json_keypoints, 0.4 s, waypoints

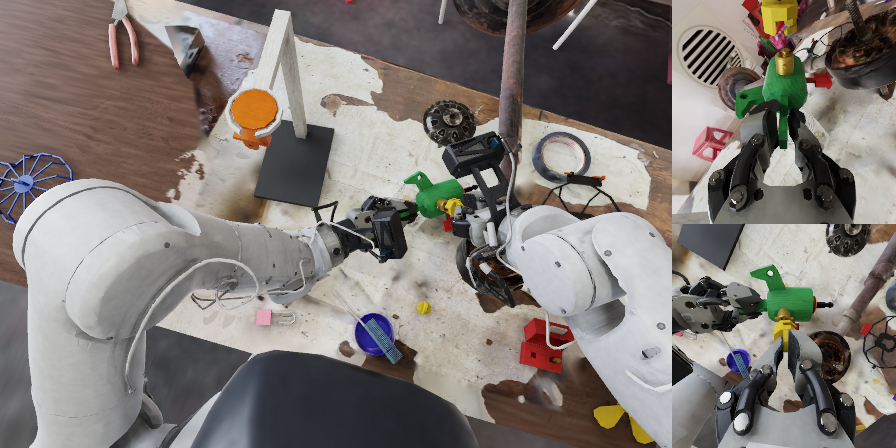R 430 -139 272, 43 30 -85, 57 -82 0, 4. L 441 -68 191, 65 -75 -13, -68 -49 -55, 9. Camera 203 4 833, 27 7 -96, 26 -97 0
{"right": {"points": [377.7, -175.1, 374.2, 423.0, -129.1, 272.3, 436.8, -149.2, 272.3]}, "left": {"points": [362.8, 21.9, 206.7, 431.4, -74.6, 182.8, 450.8, -60.4, 198.4]}}

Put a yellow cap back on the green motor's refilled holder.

{"right": {"points": [381.9, -171.0, 366.6, 428.5, -127.0, 264.6, 439.8, -143.5, 264.7]}, "left": {"points": [362.6, 21.8, 206.7, 434.2, -72.5, 185.1, 447.8, -62.7, 196.0]}}
